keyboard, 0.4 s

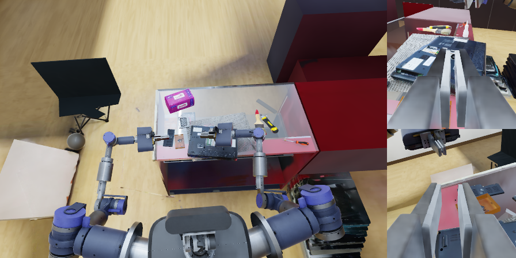R 30 1155 673, -96 26 11, 17 19 97, 12. L -180 1185 679, 98 13 15, 16 -7 -98, 3. Camera 1342, -2 85 53, 100 2 0

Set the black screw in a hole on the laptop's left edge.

R> a87 r2 w21 i10 q11 j11 L> d20 r17 w14 i5 e3 l15 x2
